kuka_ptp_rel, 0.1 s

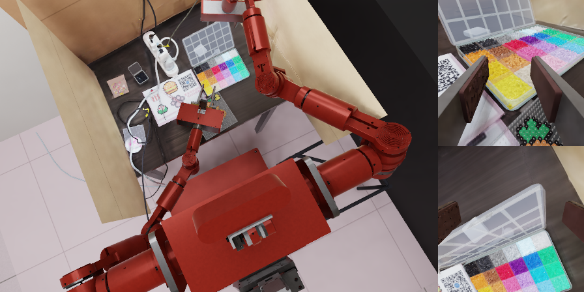R joints -26 115 137 -50 -50 79 11, 639 -259 123, 29 -3 -96, -41 -91 -10, 94. L joints -88 -115 139 -60 98 17 -84, 468 -120 26, 76 -60 -24, -62 -79 0, 38. Camera 72 25 1142, 16 -7 -99, -43 -90 0

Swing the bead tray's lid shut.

R: PTP_REL {A1 -0.28, A2 0.15, A3 -0.94, A4 -0.94, A5 0.50, A6 1.71, A7 2.55}
R: GRIP(94.0)
L: GRIP(38.0)
